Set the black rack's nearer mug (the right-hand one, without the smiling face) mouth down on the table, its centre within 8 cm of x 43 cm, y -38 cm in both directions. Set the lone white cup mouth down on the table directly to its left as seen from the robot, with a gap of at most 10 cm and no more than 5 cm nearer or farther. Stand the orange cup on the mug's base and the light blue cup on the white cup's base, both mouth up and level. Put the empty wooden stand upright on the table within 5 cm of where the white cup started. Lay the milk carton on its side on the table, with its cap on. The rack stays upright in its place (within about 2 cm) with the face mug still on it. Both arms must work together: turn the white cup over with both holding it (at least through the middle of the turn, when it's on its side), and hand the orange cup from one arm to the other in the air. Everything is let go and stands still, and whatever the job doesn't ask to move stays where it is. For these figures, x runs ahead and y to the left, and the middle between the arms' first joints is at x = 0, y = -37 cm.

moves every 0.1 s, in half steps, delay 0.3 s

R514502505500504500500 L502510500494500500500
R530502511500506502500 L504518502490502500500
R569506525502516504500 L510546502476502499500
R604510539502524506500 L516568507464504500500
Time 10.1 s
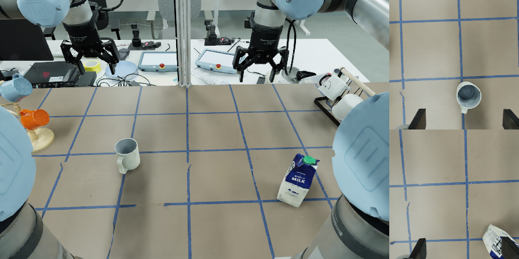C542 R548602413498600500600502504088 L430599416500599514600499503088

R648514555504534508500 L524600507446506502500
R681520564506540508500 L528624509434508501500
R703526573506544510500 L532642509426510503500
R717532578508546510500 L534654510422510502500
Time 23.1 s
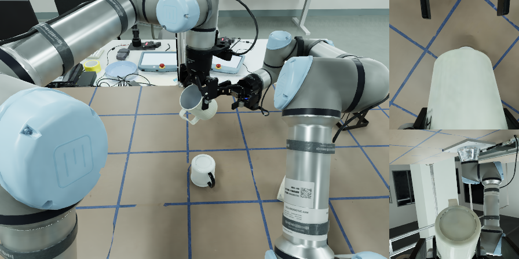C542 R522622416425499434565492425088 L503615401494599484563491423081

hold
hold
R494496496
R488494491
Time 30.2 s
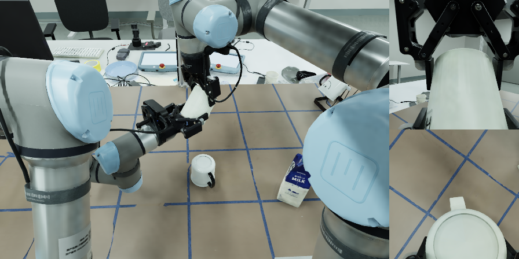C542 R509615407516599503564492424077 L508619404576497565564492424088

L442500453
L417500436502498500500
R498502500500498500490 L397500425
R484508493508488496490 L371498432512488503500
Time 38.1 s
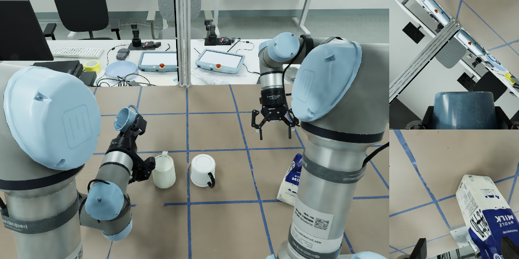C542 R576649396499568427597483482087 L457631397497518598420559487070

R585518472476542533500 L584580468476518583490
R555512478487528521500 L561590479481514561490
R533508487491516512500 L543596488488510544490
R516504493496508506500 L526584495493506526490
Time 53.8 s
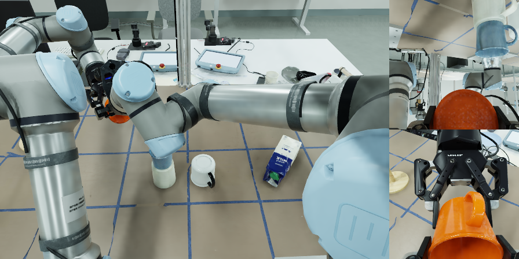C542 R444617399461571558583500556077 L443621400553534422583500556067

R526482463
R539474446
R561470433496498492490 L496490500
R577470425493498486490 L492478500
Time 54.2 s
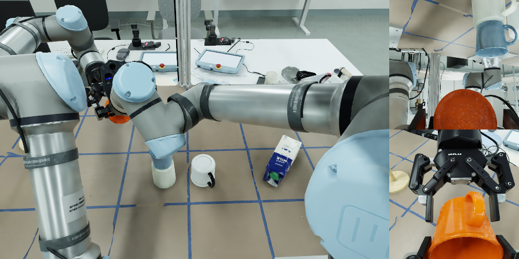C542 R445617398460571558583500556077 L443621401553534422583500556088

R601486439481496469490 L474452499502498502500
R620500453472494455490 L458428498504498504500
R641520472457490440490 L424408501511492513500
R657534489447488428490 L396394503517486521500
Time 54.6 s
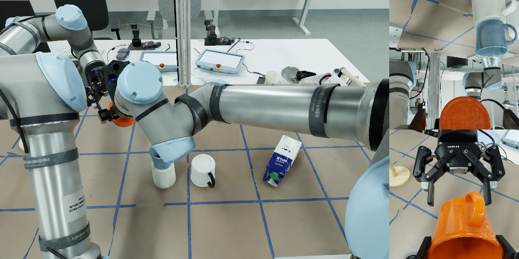C542 R452614389463574557582498557077 L442619401553533422583500556088

R668546500435486423490 L358396508525478533500
R676556504428484421490 L327402512532470542500
R682564506419484424490 L303416521536464552500
R684574508413486428490 L288426528539460558500
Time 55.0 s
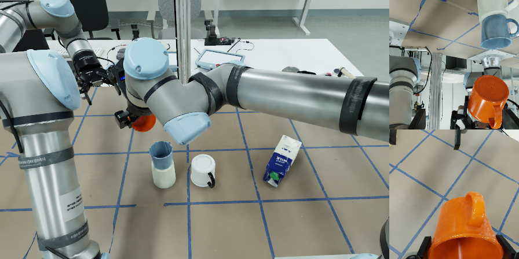C542 R469617387483590541578487561077 L433608401554540426581502559088

R678582508411488438490 L278440538539458562500
R672588508410490444490 L274452544541456566500
R644600505422494456490 L271466554541454568500
R618610503433496467490 L269478562541454570500
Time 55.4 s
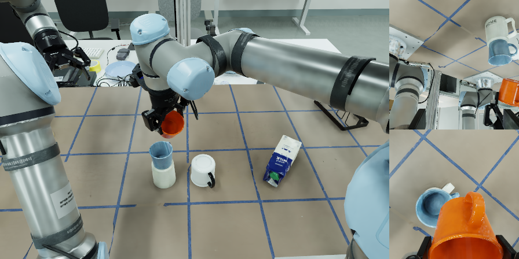C542 R488624388508599513570485570077 L412600403553559439572507569088

R582612502455498478490 L271492572541452570500
R552614500471500487490 L272504580541452570500
R530596501484500493490 L276520588541452568500
R516580499492500496490 L281532594541454568500
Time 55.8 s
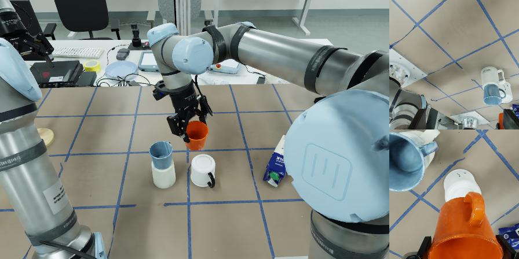C542 R507638389529593478566497575077 L382596411541583463552512584088

R508554500 L297540595539456562500
R504534500 L314546592536460556500
R502520500 L352540575530468543500
R502510500 L385534559523476533500
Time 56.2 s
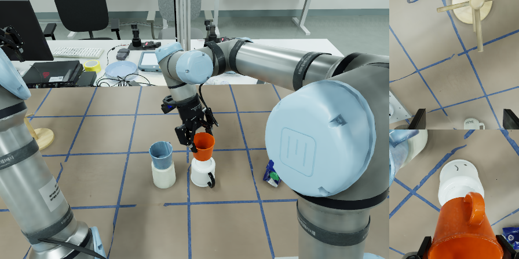C542 R510649389532591472565500576077 L355599422520597484531509595088

R502506500 L426522539515484523500
L457514522509490514500
L477508511506494508500
L488506505
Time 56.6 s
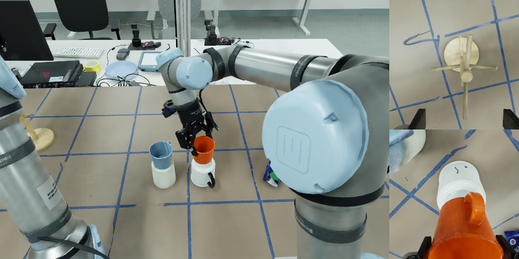C542 R510651389532591472565500576077 L339603430505600497519502598088

L494502502
R500496500
R500496500
R500496500
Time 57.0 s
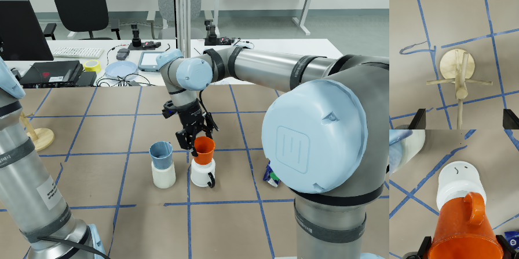C542 R511652389532590472565500576077 L335604432500600500516500599088

hold
hold
hold
hold
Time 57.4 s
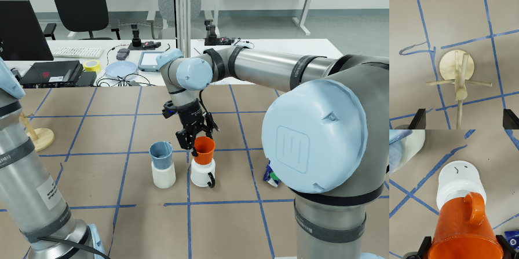C542 R511652389532590472565500576077 L335604432500600500516500599088

hold
R500504500 L500510500500500500463
R502508500 L500522500498502500463
R504516500500500502490 L498548500498502500463
R504524498 L496568500498504498490
R504528498 L496586500500504498474
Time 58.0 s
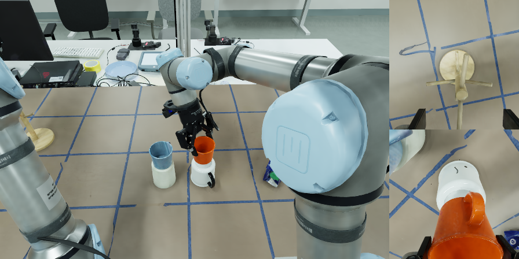C542 R511651389532590472565500576077 L335605432500600500516500599088

R504530498500498502490 L498596500500504498489
R504530498 L498588500
R502528498 L500578500
R502524498 L500560500
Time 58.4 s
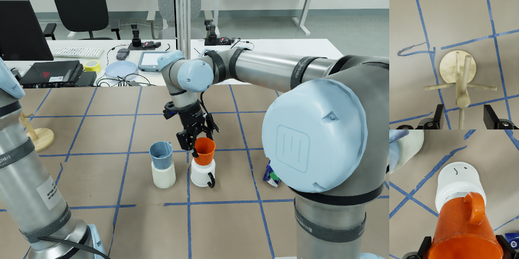C542 R511654389532591472565500576077 L335613432500600500517500599050

R502520498 L500544500
R502514498 L500528500500500500460
R500510500 L500516500500500500460
R500508500498500500514 L500508500500500500460
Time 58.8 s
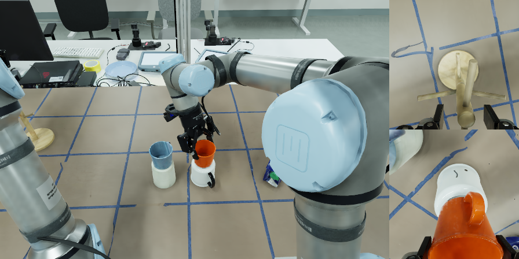C542 R511656389531591473565500576077 L334622432500600500517500598050

R500506500498500500511
R500506500498500500511 L502502502500500500461
R500504500498500500511 L502500502500500500476
R500496498498500500510 L502492502500500500480
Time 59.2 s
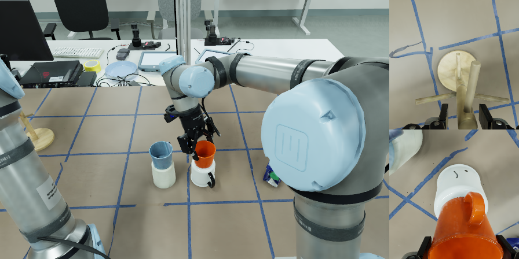C542 R511657389531591473565500576077 L334624432500600500517500598025

R500486498 L500484502500500500480
R500460498 L508466498500500500480
R500436500 L514448499
R506406500 L546442490
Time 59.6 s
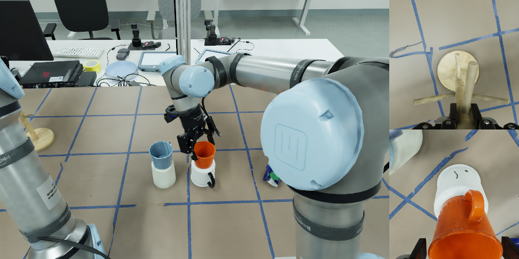C542 R511657389531591472565501576088 L334624432500600500517500599020

R510384502 L575438481500496500490
R536372508 L620450469
R557368513 L656464459500492500490
R597368522 L684478450500492500490
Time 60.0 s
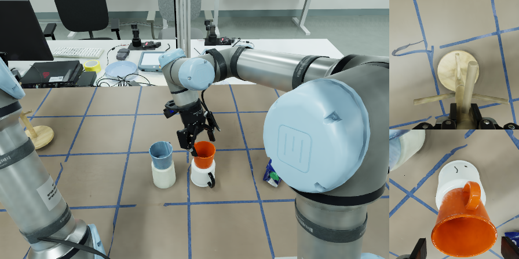C542 R512649389531591472565501576088 L337618431500600500517500599020

R629372530 L703488445500492500490
R643382533 L713492444500494500490
R649392535 L717496442
R625414528 L719496440
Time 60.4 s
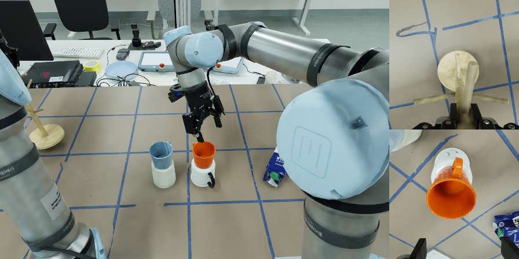C542 R518635390531591472565501576088 L353614427500600500514500599020

R601434523 L719496440
R565456513 L719496440
R540474508 L719496440500502500490
R522486503 L719496440500504500490
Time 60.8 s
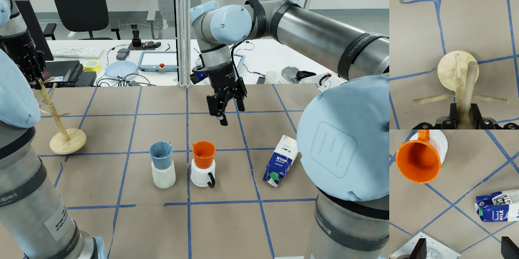C542 R534622394531591472565501576088 L379613420501600499512500599020

R510492502 L719496440500506500490
R506496500 L711500442500508500490
L705504443500508500490
L672516452500508500490
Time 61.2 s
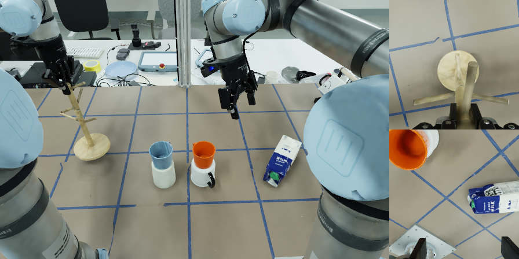C542 R541618396531591472565501576088 L409613413500600499513500599020

L644524458500506500490
L599528470
L563530481
L535522490
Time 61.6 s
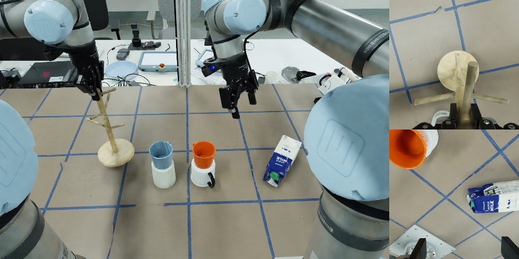C542 R541618396531591472565501576088 L429613407500600499516501599020

L518514495
L510508498
L506504500
hold
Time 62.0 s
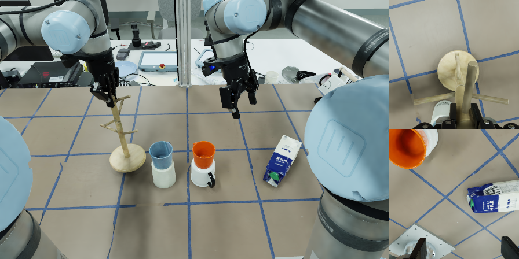C542 R541617396531591472565501576088 L439617404500600499517501599020

hold
hold
hold
hold
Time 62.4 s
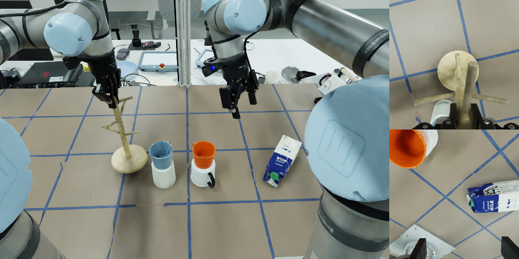C542 R541617396531591472565501576088 L440618404500600500517500599020

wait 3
L498504500
L498510500
L498520500
L498530500
L500534500500502502490
L500536500
L500530498
L502524498
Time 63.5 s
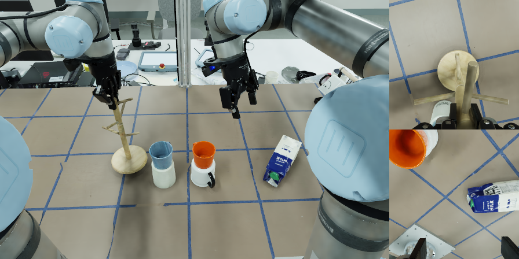C542 R541617396531591472565501576088 L439620404500600499517500599020

L502516498500500500540
L502510498500500500540
L502506498500500500540
L502504498500500500540
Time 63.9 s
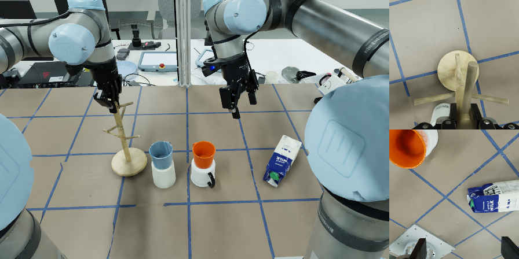C542 R541617396531591472565501576088 L439623404500600499518501598020

L502490498500500500540
L502476500500500500540
L502438500500500500530
L502404500502500500528
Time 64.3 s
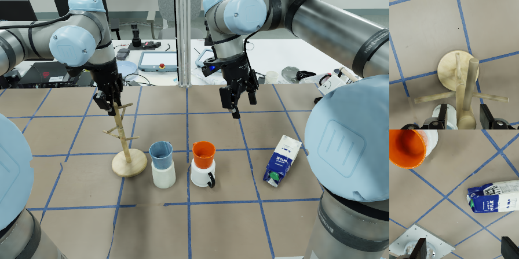C542 R541617396531591472565501576088 L439624404500600499518501598057

L502376500502500500525
L502360498502500500513
L502374498
L502394498
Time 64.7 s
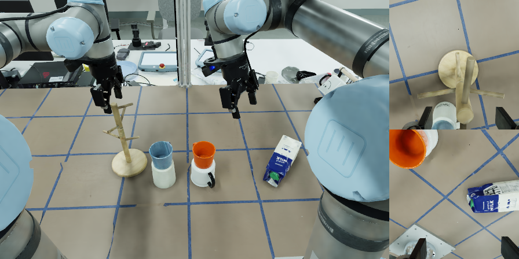C542 R541617396531591472565501576088 L439618404500600499518501598080

L500428498
L500456498
L500476498
L500488498
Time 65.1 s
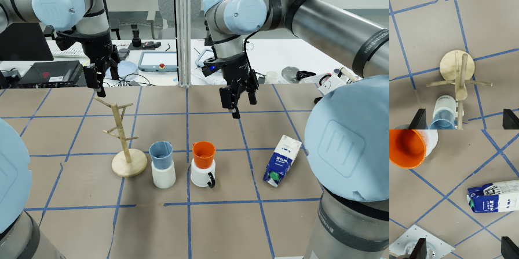C542 R541617396531591472565501576088 L439603404500600500518500598088

L500494498
L500496500
hold
hold
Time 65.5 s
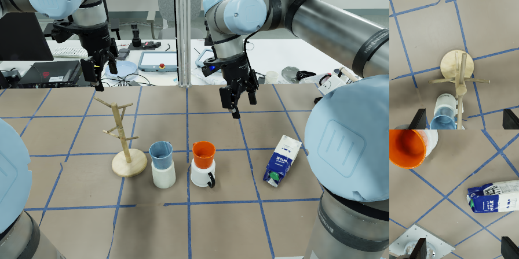C542 R541617396531591472565501576088 L439599404500600500518500598088

hold
hold
hold
hold
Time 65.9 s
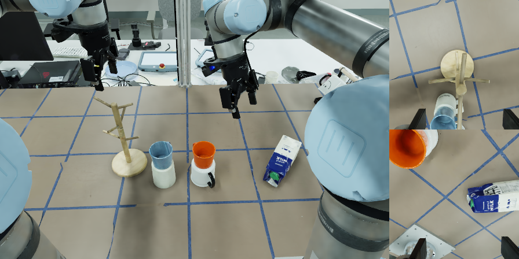C542 R541617396531591472565501576088 L439599404500600500518500598088

hold
hold
hold
hold
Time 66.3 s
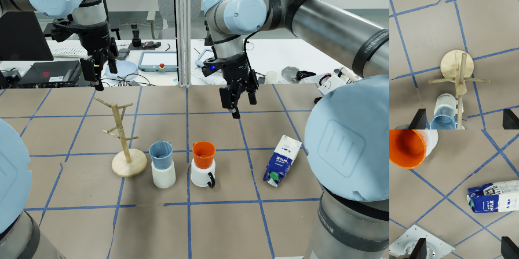C542 R541617396531591472565501576088 L439599404500600500518500598088

hold
hold
hold
hold
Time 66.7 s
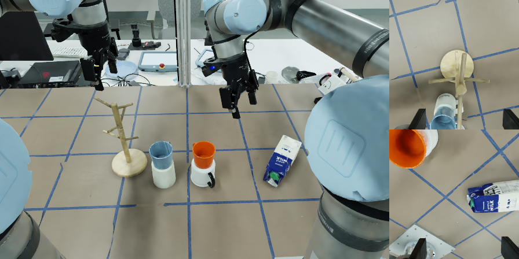C542 R541617396531591472565501576088 L439599404500600500518500598088

done
